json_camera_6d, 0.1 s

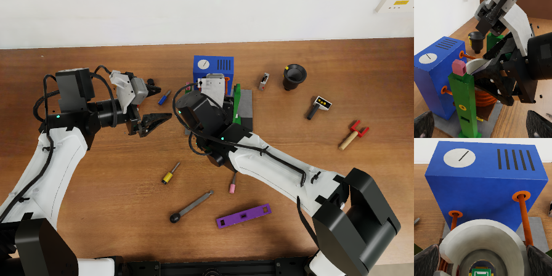R 12 -108 706, 4 -61 79, 100 2 -3, 64. L -109 -82 631, 87 -23 43, 40 85 -35, 76. Camera 787, 1 -37 -93
{"right": {"position": [0.012, -0.108, 0.706], "rotation": [-0.004, -0.795, -0.606, 0.999, 0.018, -0.030], "gripper": 0.064}, "left": {"position": [-0.109, -0.082, 0.631], "rotation": [0.285, -0.476, -0.832, 0.399, 0.848, -0.349], "gripper": 0.076}}

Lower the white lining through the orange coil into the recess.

{"right": {"position": [0.012, -0.108, 0.706], "rotation": [-0.004, -0.795, -0.606, 0.999, 0.018, -0.030], "gripper": 0.076}, "left": {"position": [-0.109, -0.082, 0.631], "rotation": [0.285, -0.477, -0.831, 0.400, 0.848, -0.349], "gripper": 0.076}}
